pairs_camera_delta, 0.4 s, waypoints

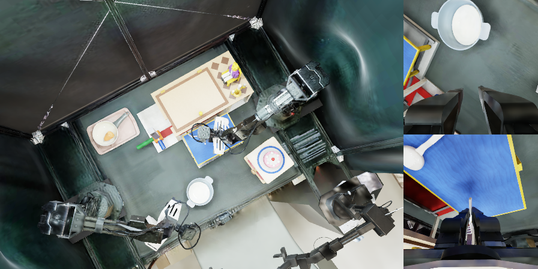R 24 11 1341, -53 6 85, -6 99 -10, 1. L -114 280 1220, 14 -18 97, -42 88 22, 17. Camera 1459, 0 -14 -99

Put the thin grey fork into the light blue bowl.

R: position x=-2 y=+9 z=-17 rotation rx=-0.3 ry=-0.2 rz=+0.4 grip=-1 | L: position x=+0 y=+0 z=+0 grip=+1
